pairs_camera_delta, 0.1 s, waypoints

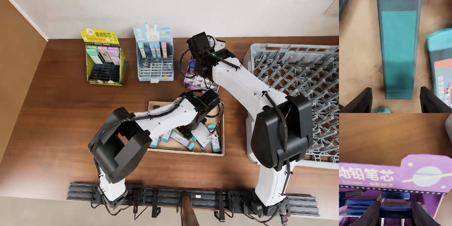R 163 -179 722, 29 -24 93, 93 29 -21, 30. L 86 67 743, 8 35 93, -72 67 -19, 44. Camera 750, -7 -37 -93

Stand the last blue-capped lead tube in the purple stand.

R: position x=+0 y=-1 z=+4 rotation rx=-0.2 ry=+0.1 rz=+0.0 grip=-10 | L: position x=-1 y=+5 z=+15 rotation rx=-0.7 ry=-0.8 rz=+0.7 grip=-1
